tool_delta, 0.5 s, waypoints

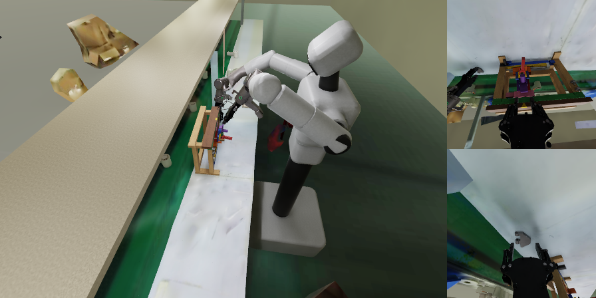R -52 871 1155, -18 96 -19, 80 3 -60, 59. L 10 674 891, -51 86 3, -12 -4 -99, 32. Camera 906, 0 71 70, 100 0 0

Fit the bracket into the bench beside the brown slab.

R501496520501501500501 L500500500500500500499
